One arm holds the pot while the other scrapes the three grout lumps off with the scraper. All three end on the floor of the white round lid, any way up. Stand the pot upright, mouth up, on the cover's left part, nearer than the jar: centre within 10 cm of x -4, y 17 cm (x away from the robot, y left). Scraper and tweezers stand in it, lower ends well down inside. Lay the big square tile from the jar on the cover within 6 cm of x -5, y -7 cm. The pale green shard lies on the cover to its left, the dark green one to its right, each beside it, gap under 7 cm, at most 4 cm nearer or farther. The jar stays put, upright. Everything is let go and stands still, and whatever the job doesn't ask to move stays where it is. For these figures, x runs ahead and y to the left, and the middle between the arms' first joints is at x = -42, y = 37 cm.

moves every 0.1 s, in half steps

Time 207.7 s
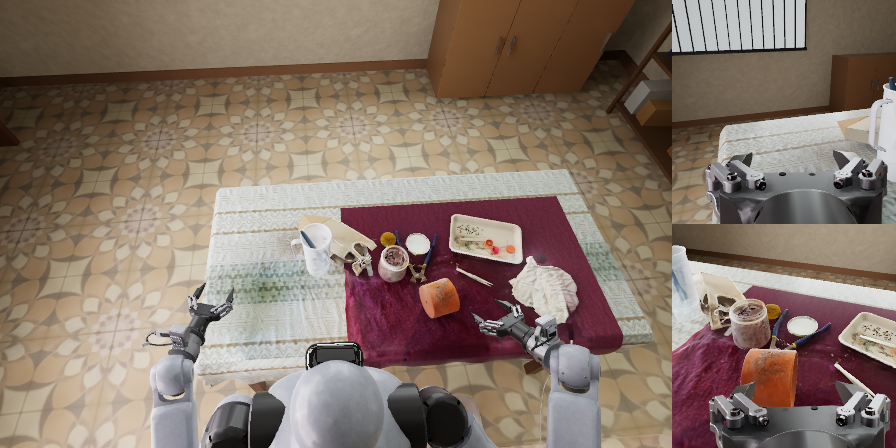C557 R608775352462559571590506543090e614746216 L410777373516530594599496485090e411786217

R499516506498476496460
R499532512495452492460
R510544517491448489470e584432589
R512544517491448489489e577436600
R509544515491446491500
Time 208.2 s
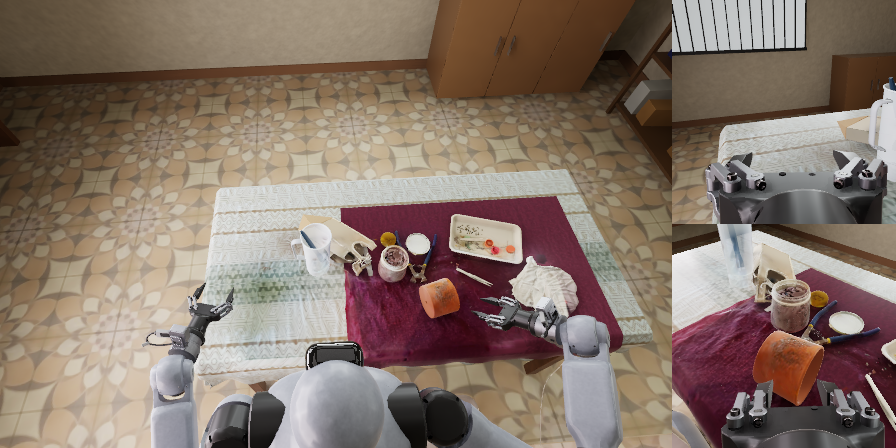C557 R608783356441565547564502577051e629735234 L410777373516530594599496485090e411786217

R511544515491448491500
R512544517491448489500
R510544517491446489500e537460629
R510544517491450491500e527458626
R509546515493452491500
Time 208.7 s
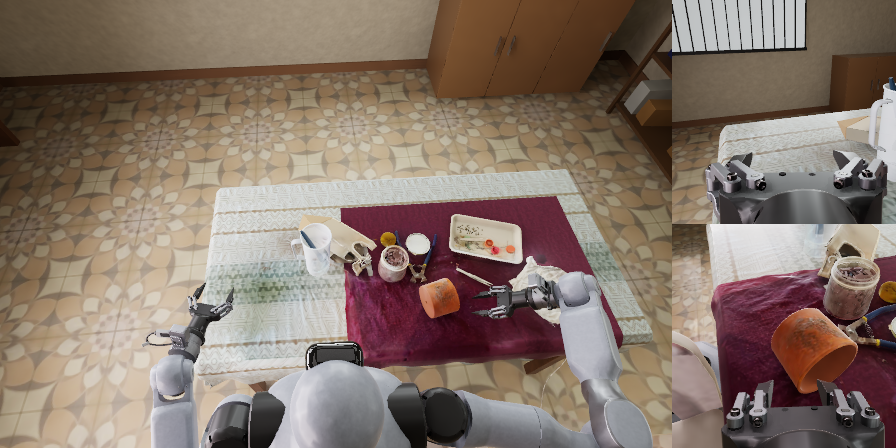C557 R609793361433573512522504598050e639726264 L410777373516530594599496485090e411786217

R507556511495472494500
R502574504496480496500e502496564
R500548500496492498500
R506512499
hold
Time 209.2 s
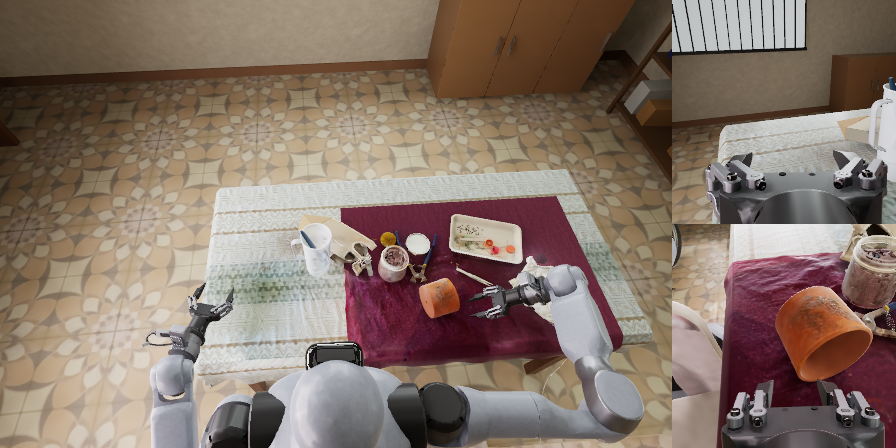C557 R609802363434575503511505599050e640724275 L410777373516530594599496485090e411786217

hold
hold
R478514502502500520500
R452528504504500542500
R448546499499500536500
R450546498498500524500
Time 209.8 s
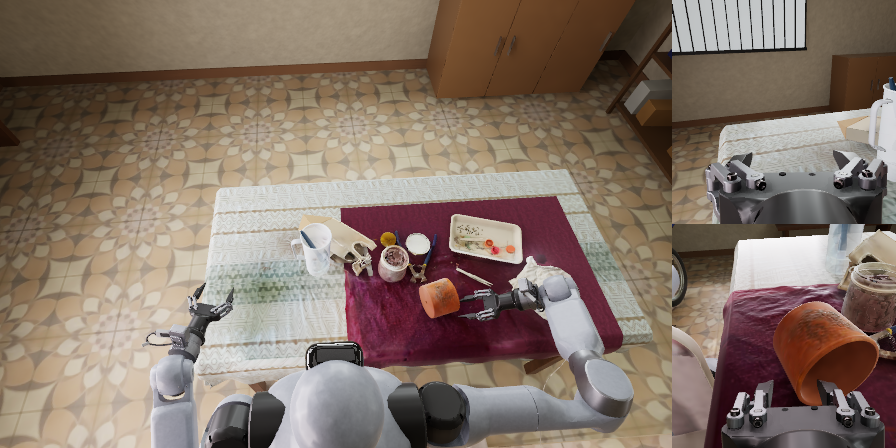C557 R600808364418558505510505599050e640726281 L410777373516530594599496485090e411786217

R454534500499500514500
R464528497499500506500
R478512498
R488504497
R496500498
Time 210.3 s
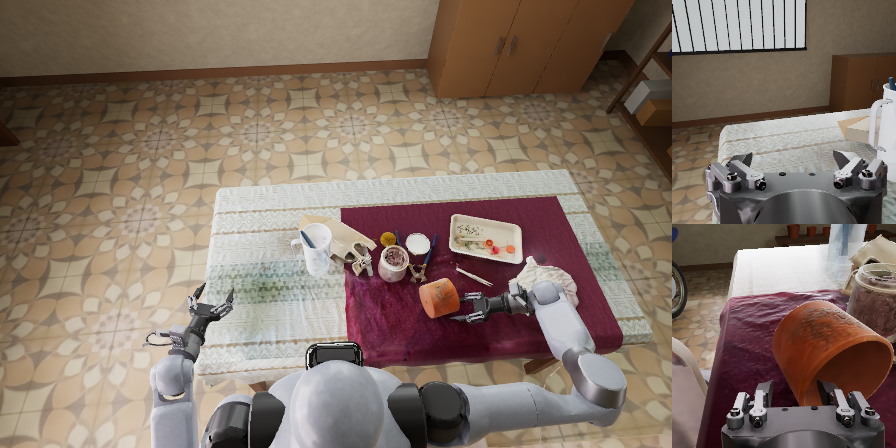C557 R595812364416554505510506599050e639727284 L410777373516530594599496485090e411786217

hold
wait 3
R498500500500498500460
R498500500500498500460
R500500502500500500462
R502500504500502500480
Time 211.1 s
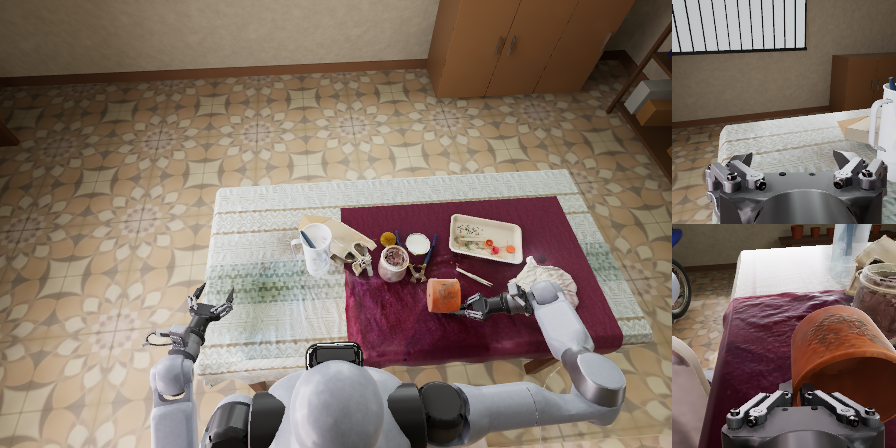C557 R594812363416554504509506599009e639727284 L410777373516530594599496485090e411786217

R503498506500502500492
R502498502500500500493
R502498502500500500493
hold
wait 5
R500488502
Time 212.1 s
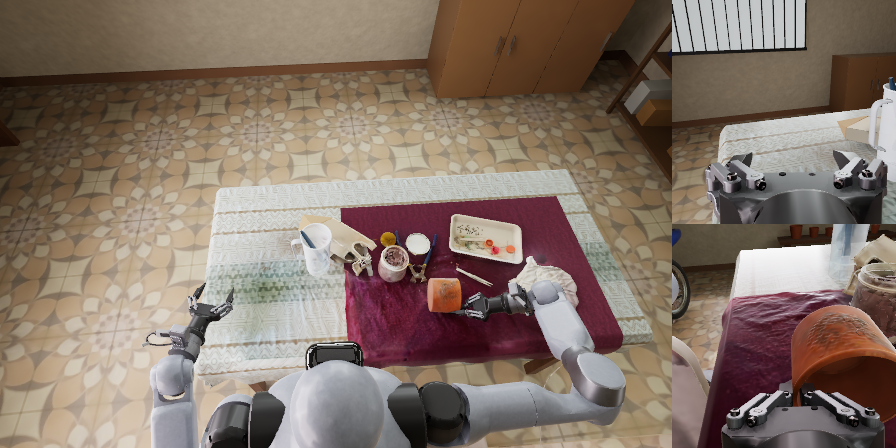C557 R594812363416554504509507599009e639727284 L410777373516530594599496485090e411786217

R500478502
R498472502
R498472502
R498482500
R500492502
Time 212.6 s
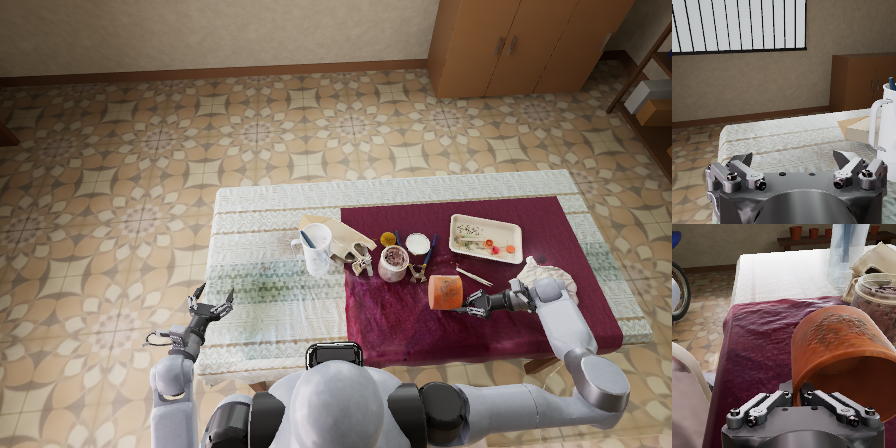C557 R594808364416554504509507599009e639726281 L410777373516530594599496485090e411786217

hold
hold
R494484501515498491493
R488472501526494480493
R472474502545488468493
R462490503559486459493
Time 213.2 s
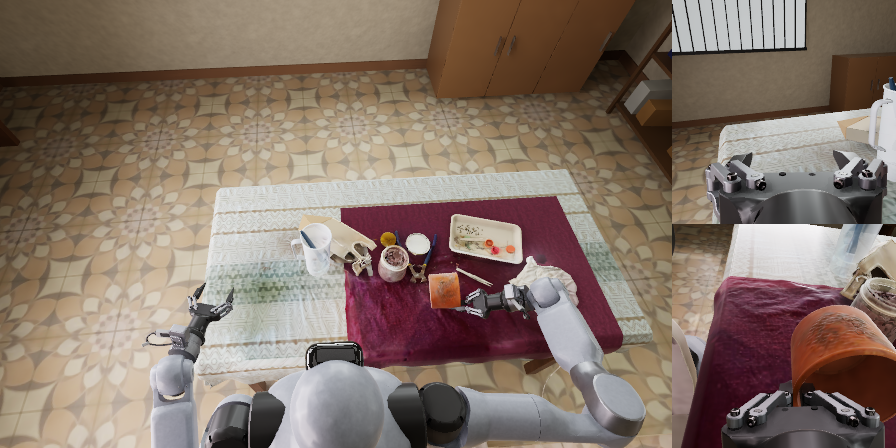C557 R594806365428568515503481598008e639723270 L410777373516530594599496485090e411786217

R456490498562482456493
R454488500560480455493e485516399
R456486506559476459493e485530415
R457486510557472463493
R463490509551464463493
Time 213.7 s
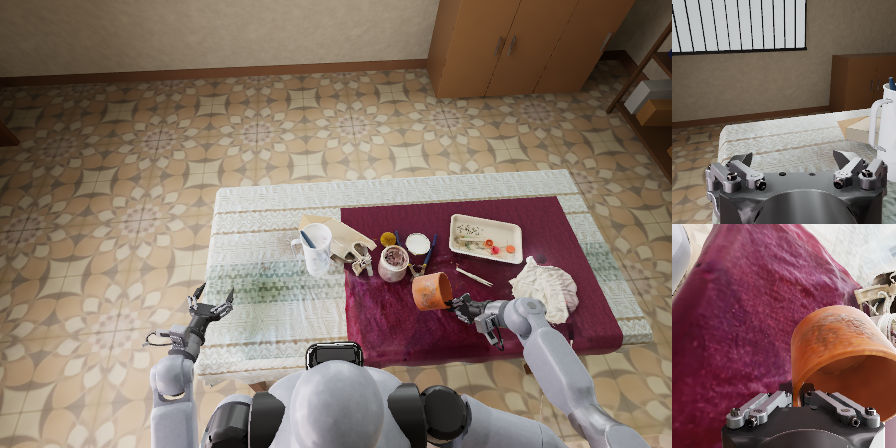C557 R587804367453577543467439573008e636724250 L410777373516530594599496485090e411786217

R465492511547460464493
R469494517541454468493
R471496517537448469493
R476496524533442467493
R472496527527436468493
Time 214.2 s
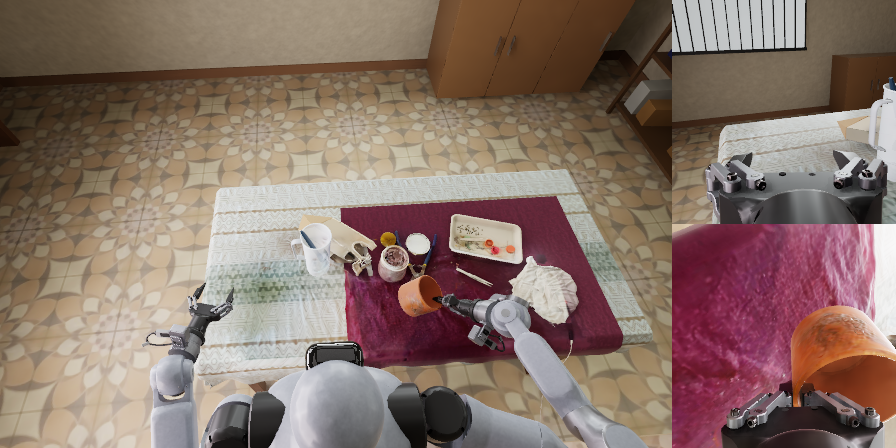C557 R580802372455575549424439522008e637726252 L410777373516530594599496485090e411786217

R471496531525436468493
R469496531525436468493
R462494527525434468493
R458490526525434468493
R452490522525434468493
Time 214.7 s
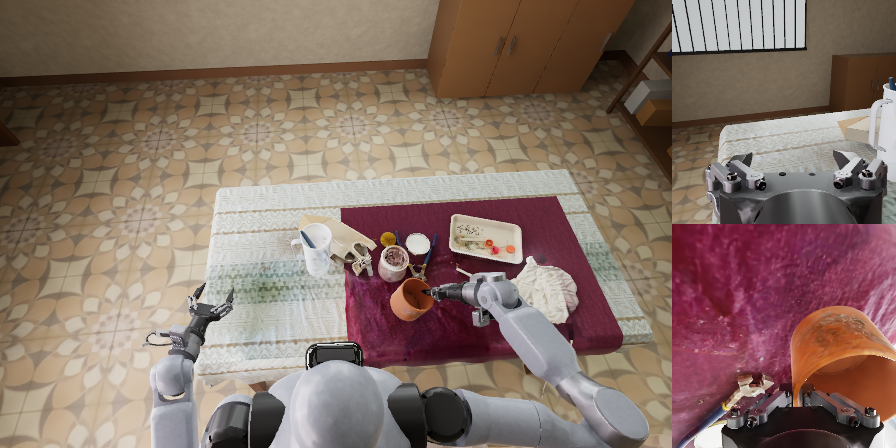C557 R571801379453579538414469459008e639726269 L410777373516530594599496485090e411786217

R448490521525434466493
R447494515521440470493
R449496512520446474493
R462510505515462483493
R472518502509476491493
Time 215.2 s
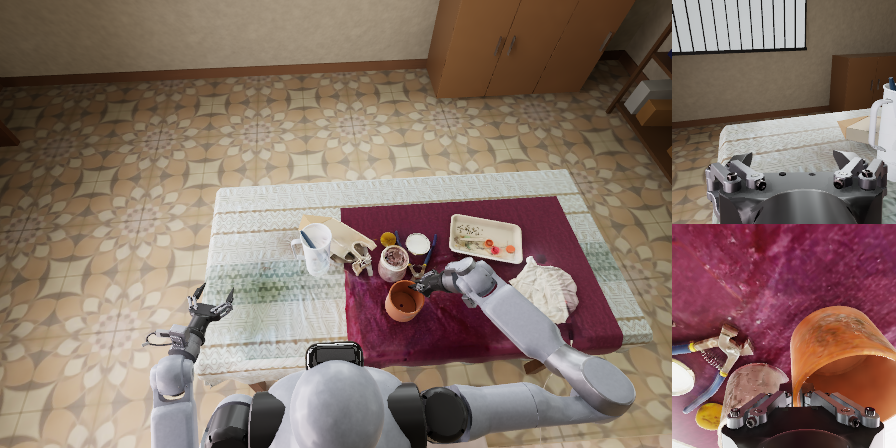C557 R560802382456584532438497422008e639725283 L410777373516530594599496485090e411786217

R488530495502490496493
R495534494
R500522496
R498510496
R498504498
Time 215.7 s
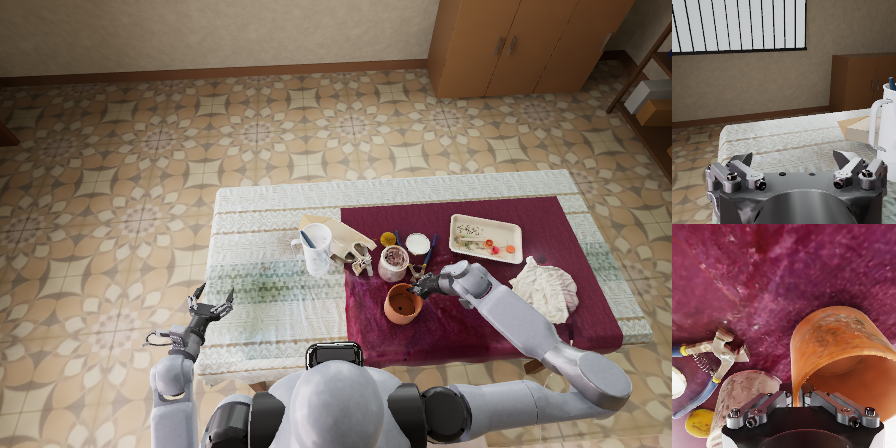C557 R559806382457584531440498420008e639725285 L410777373516530594599496485090e411786217

R498504498
R498504496
R498504496
R498504496
R498504496
R498504496
R498504496
R500504496
R500504498
R500504498
R500504498500500500515 L500500500500500500460
R500504496500500500515 L500500500500500500460
R500502496500500500512 L500500500500500500460
L500500500500500500475
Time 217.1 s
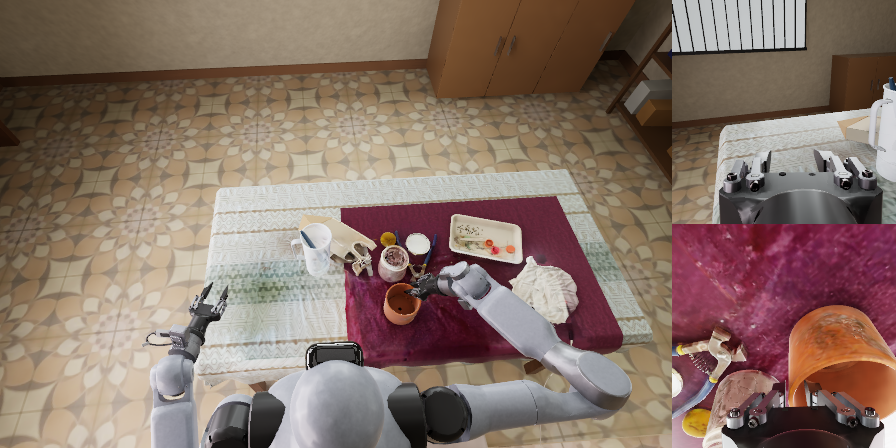C557 R558807382456584531440499420021e639725285 L410777373516530594599496485045e410785217

R504500502 L500500500500500500487
R504500502 L500500500500500500495
R504500500
R504500500
R504500502
R504500502
R504500502
R508468499 L556510495492514505500
R512436497 L612520492487528509500
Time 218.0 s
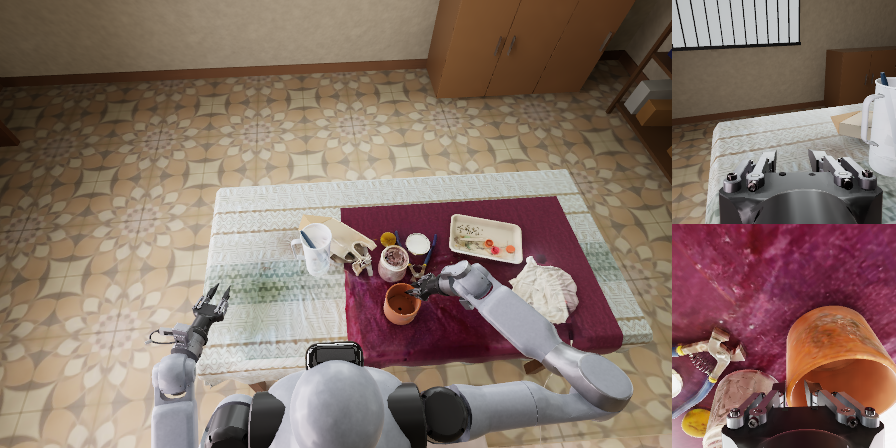C557 R559803381456585530440497420022e639724285 L416779373520534592598498479036e407784219

R523428514503498492500 L644520489485534509500e413446516
R534440527503494484500 L643522487483534510500e398440533
R559464557503490470500 L645528483481536512500
R579484579504486455500 L643522487483536512500
R596498592503486448500 L643520487485534511500e366402624
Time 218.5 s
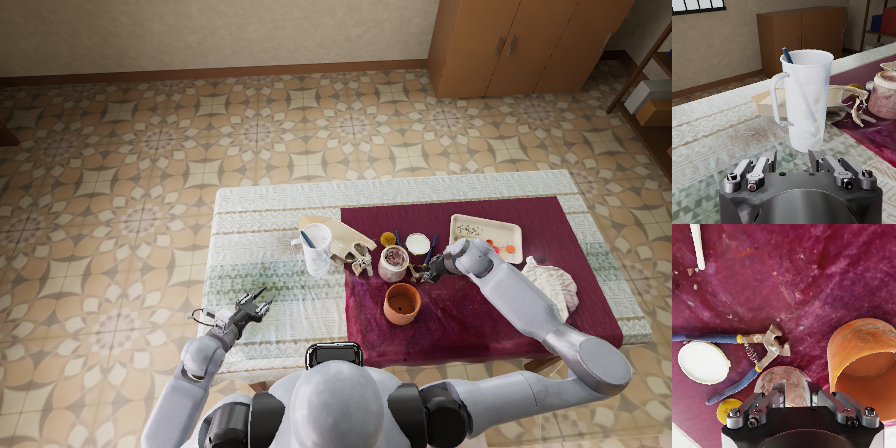C557 R571794392476593529450514414022e636716295 L451784371541549577588500452036e383770233

R601502596503484446500 L641526484483536514500
R601506596503484446500 L641526484483534512500
R599504596503484448500 L634522492485530511500
R597506594503484448500e429418588 L634524496485526513500e479440719
R596506592503484448500e417420588 L641528500485524515500e507442742
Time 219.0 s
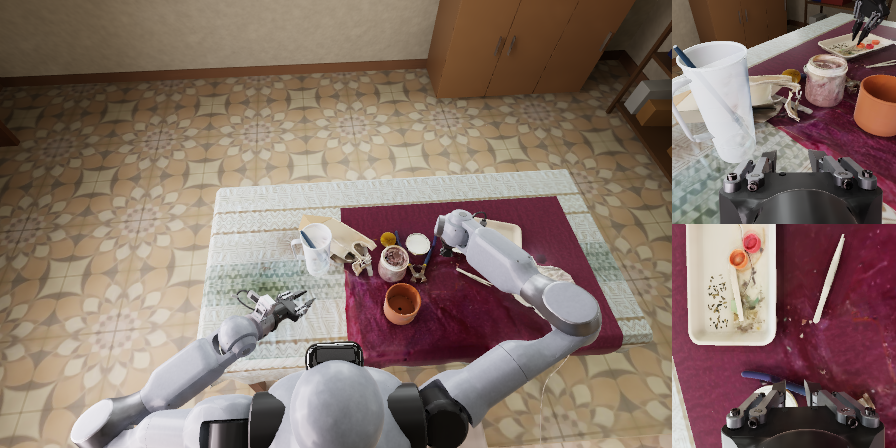C557 R594797416516593532477535409022e623699318 L482788368554560560575498434036e368755274

R596510584502488456500 L653532503484522519500e538430772
R589520579501492466500 L667536505484520521500e575440787
R576536570500496478500e439492564 L670538511484516525500e613450785
R566540565501498488500e443500559 L660538516488512529500e643462755
R568542560501500492500 L636522522494506523500e649480684
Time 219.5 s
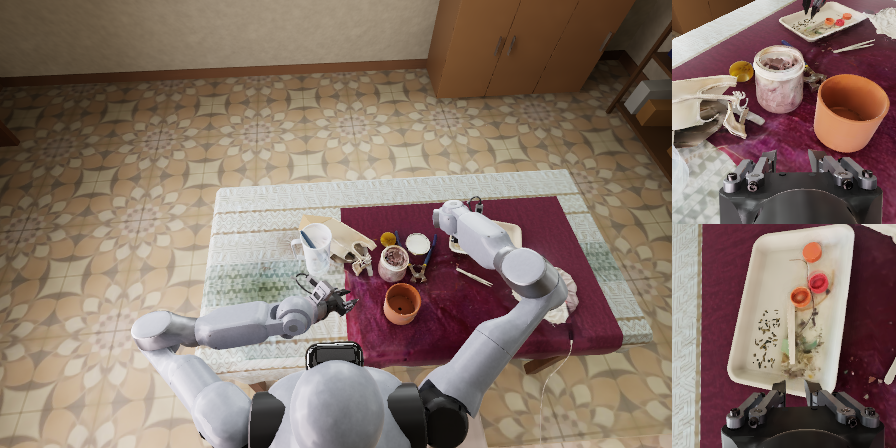C557 R612805434533588534492539408022e608694334 L517794370551573547569498428036e388750324

R563548557 L617516526493496513500
R537528533 L615512526495494508500
R513504515e485500513 L617514524493494509500e638474584
R499494506e486490505 L568508516496496504500e579468549
R502494504 L517500515
